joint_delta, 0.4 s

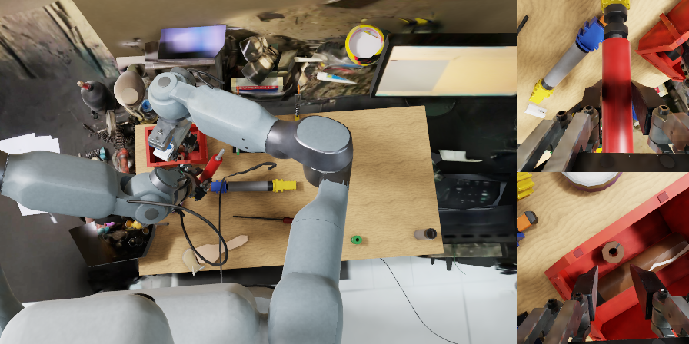R joints 1 76 -61 71 -11 5 -75, 415 28 205, -19 10 -98, 48 88 -1, 33. L joints -24 -65 94 -119 64 -19 48, 331 -43 282, 26 -29 -92, 77 64 1, 26. Camera 145 -157 1460, 16 -1 -99, -7 -100 0

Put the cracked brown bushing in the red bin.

R514491505519510492487500 L500500500500500500500474
